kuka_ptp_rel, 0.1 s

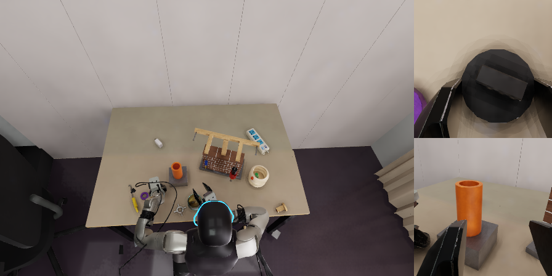R joints -54 -38 82 -35 47 -2 -61, 261 61 166, 81 59 0, 59 -81 0, 53. L joints -18 53 -6 -3 -87 46 44, 304 292 15, 61 21 -77, 34 -94 1, 56. Camera -128 33 1189, 56 0 -83, 4 -100 3

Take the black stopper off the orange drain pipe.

R: GRIP(54.3)
L: PTP_REL {A1 -0.05, A2 -0.21, A3 0.08, A4 -0.04, A5 -0.18, A6 -0.10, A7 0.52}
L: GRIP(77.7)
